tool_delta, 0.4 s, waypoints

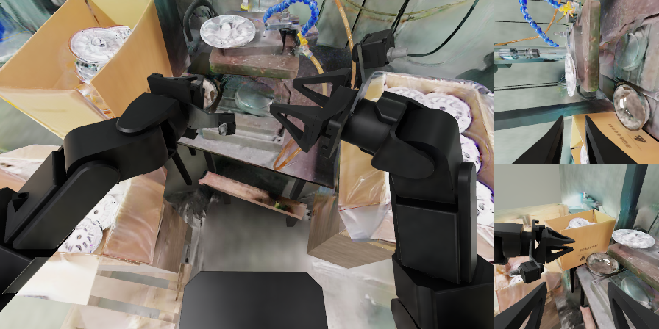R 61 227 247, -80 13 58, 59 1 81, 63. L -90 275 332, 30 21 93, -6 98 -20, 22. Base. Camera 668, 0 86 51, 100 0 0

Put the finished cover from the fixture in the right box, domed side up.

R500501499499500502501 L500500500499500498499 B520501500
